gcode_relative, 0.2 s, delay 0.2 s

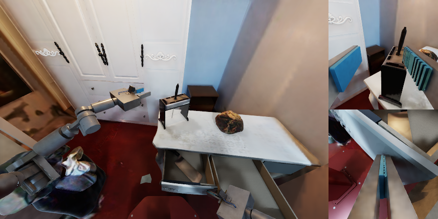R 198 -232 -45, 50 50 -71, 69 -72 -2, 0. L 582 110 318, 71 -70 -10, -70 -71 0, 55. Base. Camera 58 1 618, 77 0 -63, 0 -100 0

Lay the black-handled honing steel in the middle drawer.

T1 G91 G1 X11.6 Y-0.9 Z-0.3 A-0.3 B0.1 C-0.8 S0.0
T2 G91 G1 X0.0 Y0.0 Z0.0 A0.0 B0.0 C0.0 S55.4
M100 (base) 0.0 0.0 -0.1
